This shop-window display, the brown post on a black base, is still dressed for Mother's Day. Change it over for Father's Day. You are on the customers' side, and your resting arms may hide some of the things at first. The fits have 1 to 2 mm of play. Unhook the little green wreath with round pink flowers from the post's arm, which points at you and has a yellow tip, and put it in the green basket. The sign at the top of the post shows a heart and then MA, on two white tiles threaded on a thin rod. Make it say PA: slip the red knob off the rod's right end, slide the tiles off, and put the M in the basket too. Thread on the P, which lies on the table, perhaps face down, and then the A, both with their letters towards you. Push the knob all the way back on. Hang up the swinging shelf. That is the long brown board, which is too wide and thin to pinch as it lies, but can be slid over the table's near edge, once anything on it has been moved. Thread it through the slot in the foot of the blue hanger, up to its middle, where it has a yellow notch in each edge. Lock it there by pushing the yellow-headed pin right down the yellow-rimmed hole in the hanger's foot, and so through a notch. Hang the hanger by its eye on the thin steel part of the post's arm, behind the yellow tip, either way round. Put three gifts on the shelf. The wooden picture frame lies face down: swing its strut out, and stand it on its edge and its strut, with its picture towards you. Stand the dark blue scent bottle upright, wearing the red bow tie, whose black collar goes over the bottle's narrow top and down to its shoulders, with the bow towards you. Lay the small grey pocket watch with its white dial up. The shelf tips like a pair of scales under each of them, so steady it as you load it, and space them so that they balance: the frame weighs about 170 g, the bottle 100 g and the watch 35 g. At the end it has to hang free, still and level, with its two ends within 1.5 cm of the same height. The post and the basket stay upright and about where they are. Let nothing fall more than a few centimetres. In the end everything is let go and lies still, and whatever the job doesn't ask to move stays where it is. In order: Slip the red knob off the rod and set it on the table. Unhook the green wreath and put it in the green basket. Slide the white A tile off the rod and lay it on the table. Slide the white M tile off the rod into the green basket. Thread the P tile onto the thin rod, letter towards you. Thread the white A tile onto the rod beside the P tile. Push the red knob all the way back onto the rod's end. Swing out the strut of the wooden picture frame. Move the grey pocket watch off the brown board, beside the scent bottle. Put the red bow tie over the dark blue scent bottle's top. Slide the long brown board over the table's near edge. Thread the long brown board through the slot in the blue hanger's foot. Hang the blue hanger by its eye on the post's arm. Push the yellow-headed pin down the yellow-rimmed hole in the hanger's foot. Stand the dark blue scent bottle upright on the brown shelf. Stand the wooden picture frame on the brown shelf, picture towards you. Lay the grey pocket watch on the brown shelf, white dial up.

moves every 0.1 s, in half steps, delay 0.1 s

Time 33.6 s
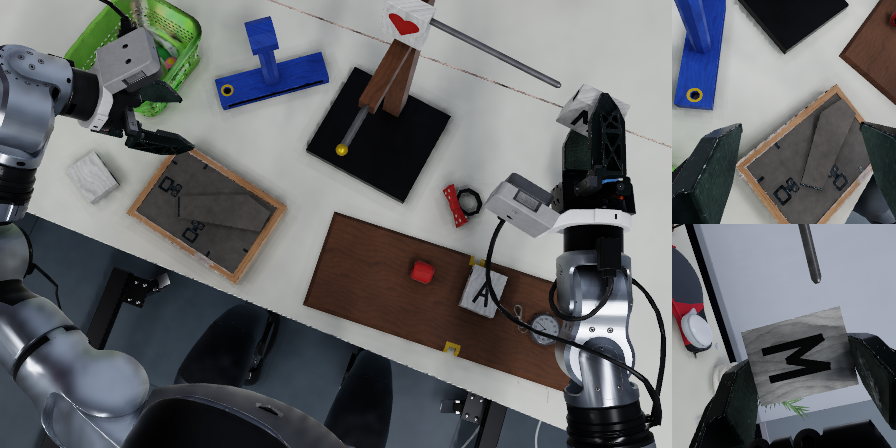C578 R561638306506500600499400500056e559644216 L460673313574568497528466410067e417649273

R504506477503488514490 L543488451465512466500e499498498
R461516477506476526490 L543488451466514468500
R428522477509468533490 L545488450465514466500
R416518477509466535490 L545488450463514467500
